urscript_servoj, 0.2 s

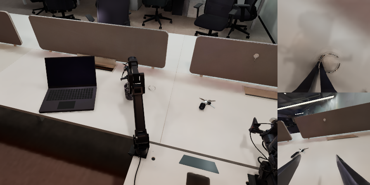R joints 4 0 1 0 0 11, 247 -283 160, 100 8 -2, 7 -98 -18, 88. L joints 22 147 136 -57 -5 -13, 531 533 13, 27 21 -94, 59 -81 -1, 2. Camera -523 171 939, 71 20 -68, 27 -96 0
servoj([0.0771, 0.0027, 0.0197, 0.0047, 0.0079, 0.1883]) # right
rq_move(0) # right
servoj([0.3876, 2.5657, 2.3805, -1.0035, -0.0903, -0.2266]) # left
rq_move(249) # left

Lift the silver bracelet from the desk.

servoj([0.3849, 2.5188, 2.3242, -0.9747, -0.0794, -0.2245]) # left
rq_move(255) # left
